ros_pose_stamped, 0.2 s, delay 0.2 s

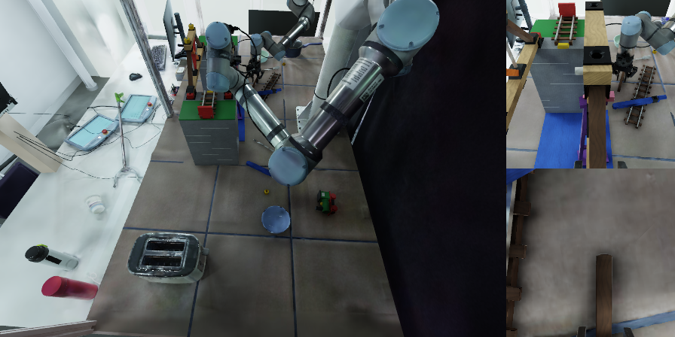R 425 -398 23, -1 0 -100, 97 -25 -1, 36. L 540 188 481, 5 -70 -71, -100 -7 -1, 34. Camera 384 1118 1019, 2 -57 -82, -100 -5 1
right_pose: {position: {x: 0.4252, y: -0.3976, z: 0.0227}, orientation: {x: -0.789, y: -0.614, z: 0.002, w: 0.003}}
right_gripper: {position: 0.0358}
left_pose: {position: {x: 0.5397, y: 0.1883, z: 0.4813}, orientation: {x: 0.676, y: -0.633, z: 0.279, w: 0.255}}
left_gripper: {position: 0.0335}

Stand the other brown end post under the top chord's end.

right_pose: {position: {x: 0.4248, y: -0.3976, z: 0.0194}, orientation: {x: -0.789, y: -0.614, z: 0.002, w: 0.002}}
right_gripper: {position: 0.0322}
left_pose: {position: {x: 0.5398, y: 0.1883, z: 0.4813}, orientation: {x: 0.676, y: -0.633, z: 0.279, w: 0.255}}
left_gripper: {position: 0.0339}
